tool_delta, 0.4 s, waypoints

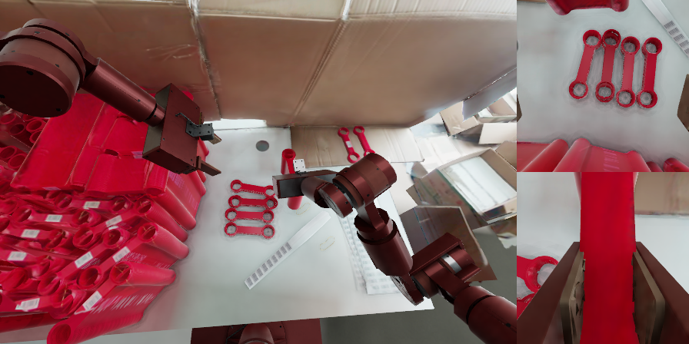R 105 567 287, -7 82 56, 99 -1 14, 17. L -94 407 260, 51 86 3, 7 -1 -100, 74. Base. Head 0 62. Camera 688, 1 88 47, 100 -1 0

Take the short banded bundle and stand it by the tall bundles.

R485525491534500451483 L514503524500500499473 B499500500 E500499
